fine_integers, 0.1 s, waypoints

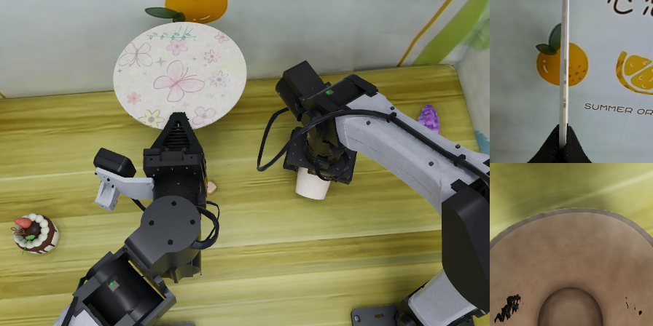R 271 -98 57, 3 -4 -100, -35 -94 3, 65. L 268 115 289, 100 -3 -8, 8 -1 100, 3. Camera -10 52 834, 36 -3 -93, -8 -100 0
27120,-9779,5718,30598,-5445,598,6499,26761,11460,28869,12870,12406,11476,318

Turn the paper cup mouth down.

25973,-9083,4518,31093,-4879,-5071,6424,26781,11448,28824,12877,12397,11378,0
